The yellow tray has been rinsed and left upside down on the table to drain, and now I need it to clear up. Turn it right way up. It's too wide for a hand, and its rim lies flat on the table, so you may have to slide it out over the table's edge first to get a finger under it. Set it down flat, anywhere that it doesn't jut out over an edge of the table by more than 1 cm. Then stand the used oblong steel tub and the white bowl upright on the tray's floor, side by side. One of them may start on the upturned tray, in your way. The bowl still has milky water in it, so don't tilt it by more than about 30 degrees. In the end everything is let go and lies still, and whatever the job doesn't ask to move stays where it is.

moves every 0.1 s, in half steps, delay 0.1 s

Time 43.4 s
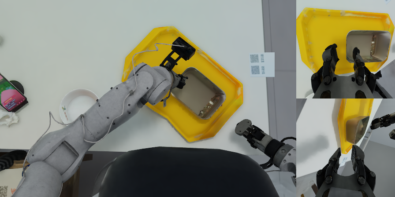C579 R575741273439557555458418539032e631652181 L525738316541585534575490435045e438691246

L433488489494496495500
L431490490496496496500
L431490488496496496500
L431490488496494496500
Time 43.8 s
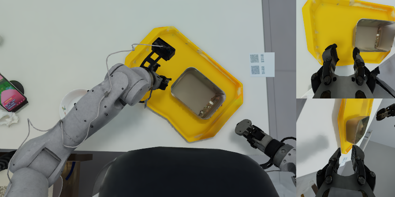C579 R575741273439557555458418539032e631652181 L511736314542585532576486437045e426691242

L431490488494494495500
L431490488494496495500
L431490490496496496500
L431490490496496496500
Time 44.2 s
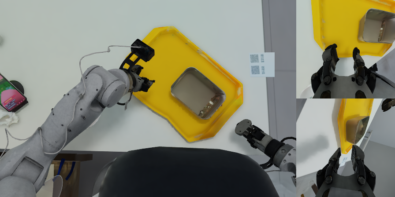C579 R575741273439557555458418539032e631652181 L497735312544585530578481440045e416691236

L431490490496496498500e442480477
L431490490496494498500e442476477
L429488490496494498500
L431490488496496496500
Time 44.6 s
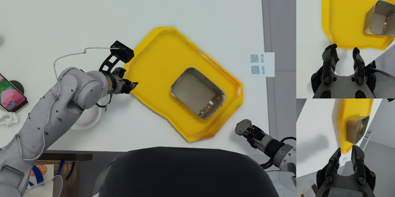C579 R575741273439557555458418539032e631652181 L483734309545585529579477443045e405687231

L431490490496496496500
L431490490496496498500
L431488490496496498500
L431490490496494496500
